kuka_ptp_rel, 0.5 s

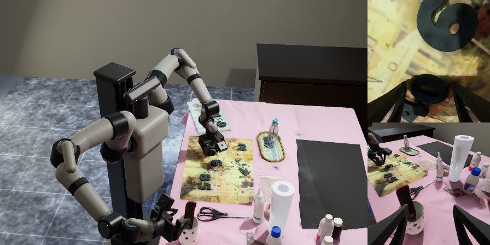R joints -70 92 -75 -96 77 -23 -80, 421 -270 234, 18 95 -27, 98 -19 1, 57. L joints -107 102 -123 -132 67 61 -3, 174 310 17, 1 1 -100, -44 -90 -1, 59. Torso joints 440. Base. Camera 1005 -1073 1285, -48 67 -56, 81 58 0

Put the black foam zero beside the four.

R: GRIP(57.6)
L: PTP_REL {A1 -2.02, A2 1.70, A3 1.35, A4 -1.05, A5 -0.70, A6 3.98, A7 -2.81}
L: GRIP(64.6)
